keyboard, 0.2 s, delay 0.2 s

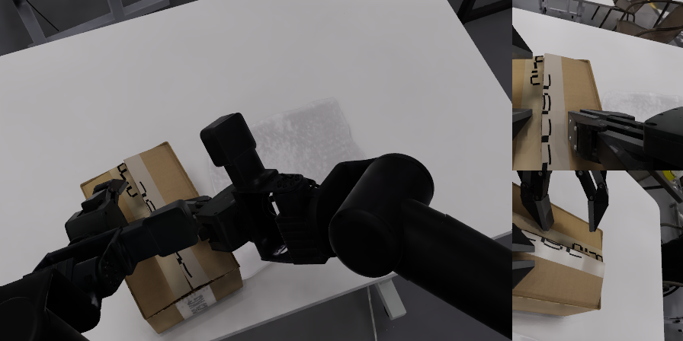R -94 792 314, -69 67 29, 62 33 71, 9. L -173 784 321, 7 70 71, 39 64 -66, 51. Camera 926, 0 90 43, 100 0 0

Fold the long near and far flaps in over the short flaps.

R> a1 f2 x1 L> f2 w1 x1
